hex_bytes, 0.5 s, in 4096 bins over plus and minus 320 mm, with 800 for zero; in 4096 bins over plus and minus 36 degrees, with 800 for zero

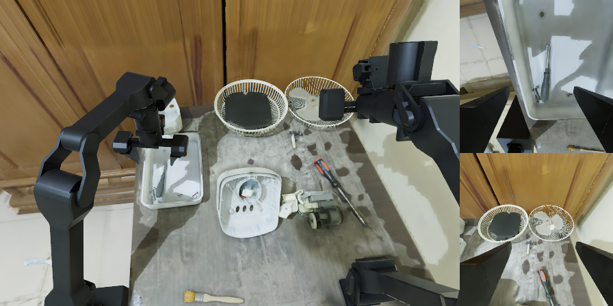R 267 420 440, -6 61 79, 100 -1 9, 86. L -209 626 408, -8 99 -13, 100 8 -2, 86. Camera 710, 0 82 57, 100 0 0

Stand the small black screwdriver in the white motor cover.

8008008008008008000007F780C8138147D6809047
